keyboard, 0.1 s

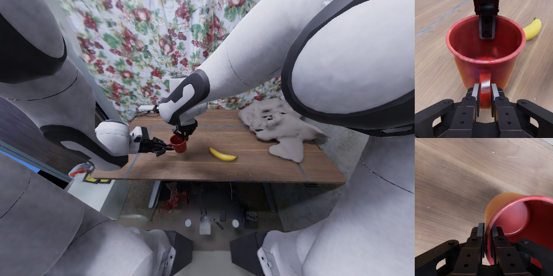R -129 482 465, -7 100 -3, -91 -7 -42, 6. L -222 509 420, 73 58 38, 46 0 -89, 12. Camera 641, 0 72 70, 100 0 0

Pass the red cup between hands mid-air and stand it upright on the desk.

R> x1 L> x11
